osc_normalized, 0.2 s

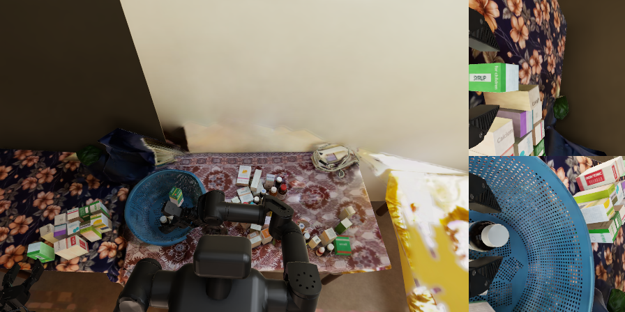R 330 303 87, 10 71 -70, 99 -13 0, 60. L 102 800 138, 88 29 -38, 31 -95 0, 73. Camera -114 -42 1305, 57 3 -82, 6 -100 1

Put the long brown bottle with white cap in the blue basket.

[0.002, 0.000, 0.000, 0.000, 0.000, 0.000, -0.12, 0.000, 0.000, 0.000, 0.000, 0.000, 0.000, -0.36]
